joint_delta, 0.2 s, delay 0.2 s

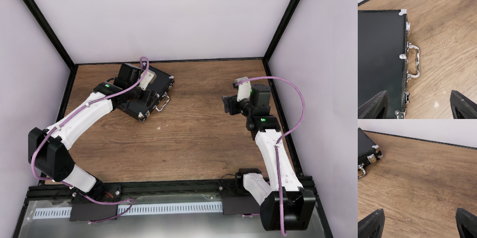R joints -2 55 44 -21 -15 -9, 322 -271 232, 83 23 -52, 26 -96 0, 70. L joints -31 91 78 -36 4 2, 366 71 215, 53 -38 -75, -58 -82 1, 60. Camera -162 -44 923, 49 -1 -87, -4 -100 -1

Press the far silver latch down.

done
